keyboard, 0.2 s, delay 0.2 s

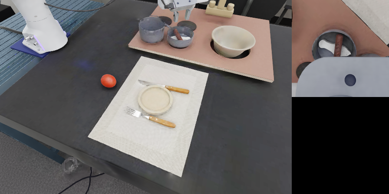R 139 334 639, 0 100 0, -95 0 -32, 38. Camera 499, -1 81 59, 100 1 0

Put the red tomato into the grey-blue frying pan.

> a17 r2 s12 q2 z7
